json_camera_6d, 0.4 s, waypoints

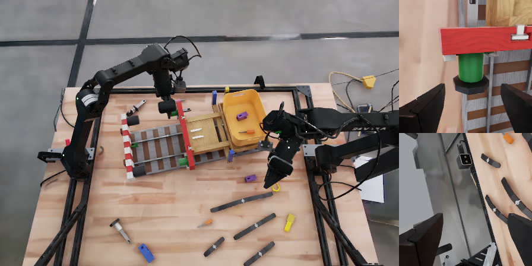R 203 146 792, -44 88 20, 25 -9 96, 57. L -122 -99 1033, 7 63 77, 19 75 -63, 50. Camera 1017, -1 -43 -90
{"right": {"position": [0.203, 0.146, 0.792], "rotation": [-0.863, -0.472, 0.181, 0.253, -0.093, 0.963], "gripper": 0.057}, "left": {"position": [-0.122, -0.099, 1.033], "rotation": [0.980, -0.188, 0.063, 0.185, 0.753, -0.631], "gripper": 0.050}}

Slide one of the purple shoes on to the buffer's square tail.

{"right": {"position": [0.192, 0.165, 0.881], "rotation": [-0.882, -0.437, -0.178, 0.079, -0.509, 0.857], "gripper": 0.058}, "left": {"position": [-0.122, -0.099, 1.033], "rotation": [0.981, -0.183, 0.064, 0.182, 0.755, -0.630], "gripper": 0.050}}
